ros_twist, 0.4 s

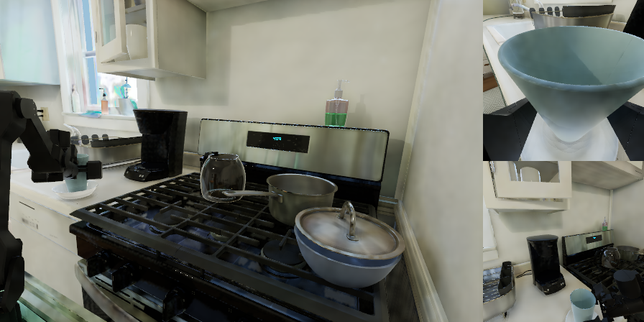R 345 435 77, 58 72 -38, 78 -62 0, 70. Camera -74 -462 319, 86 47 -21, 49 -87 4

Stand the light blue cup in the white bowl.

twist: {linear: {x: -0.001, y: -0.001, z: -0.014}, angular: {x: 0.00, y: 0.00, z: 0.00}}
gripper: {position: 0.064}
